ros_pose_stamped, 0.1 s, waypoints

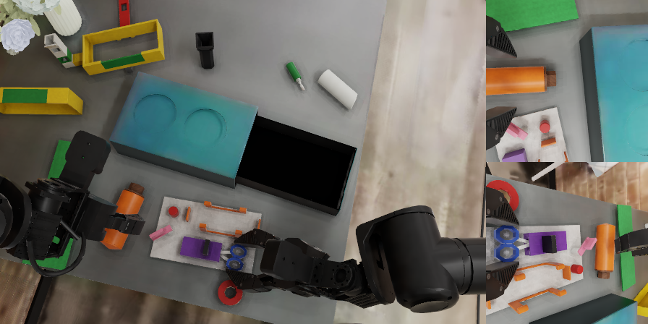R 303 76 26, 27 65 -71, 92 -38 0, 48. L 400 279 76, 19 -10 -98, -50 -86 -1, 64. Camera 197 81 901, 31 -4 -95, -12 -99 0
right_pose: {position: {x: 0.3035, y: 0.0759, z: 0.0264}, orientation: {x: -0.769, y: -0.514, z: -0.315, w: 0.212}}
right_gripper: {position: 0.0480}
left_pose: {position: {x: 0.3995, y: 0.2791, z: 0.0762}, orientation: {x: 0.960, y: -0.260, z: 0.105, w: 0.023}}
left_gripper: {position: 0.0641}

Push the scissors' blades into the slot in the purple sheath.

right_pose: {position: {x: 0.3035, y: 0.0761, z: 0.0266}, orientation: {x: -0.767, y: -0.518, z: -0.313, w: 0.213}}
right_gripper: {position: 0.0336}
left_pose: {position: {x: 0.4002, y: 0.2826, z: 0.0747}, orientation: {x: 0.965, y: -0.239, z: 0.103, w: 0.024}}
left_gripper: {position: 0.0646}
